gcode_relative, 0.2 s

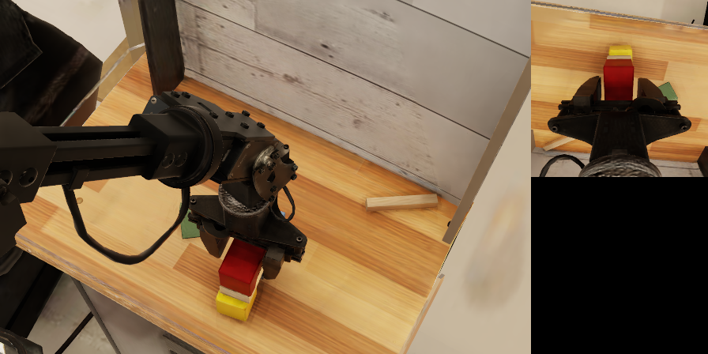R 240 -53 73, -1 0 -100, -11 99 0, 40. Camera 17 -193 645, 44 24 -86, 48 -88 0

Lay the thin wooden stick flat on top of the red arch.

G91 G1 X7.2 Y-4.6 Z22.8 A-0.3 B-0.7 C1.0 S40.4
